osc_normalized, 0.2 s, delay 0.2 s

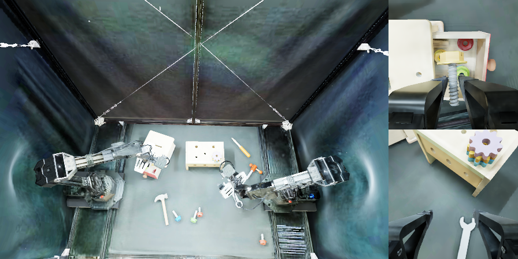R 42 -158 126, 44 41 -80, 65 -76 -3, 64. L 127 231 142, 6 -6 -100, -94 33 -8, 10. Camera -218 13 1242, 44 -1 -90, 2 -100 2

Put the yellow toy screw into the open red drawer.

[0.000, 0.000, 0.000, 0.000, 0.000, 0.000, -1.00, 0.002, 0.002, -0.074, 0.003, 0.002, 0.003, 1.00]
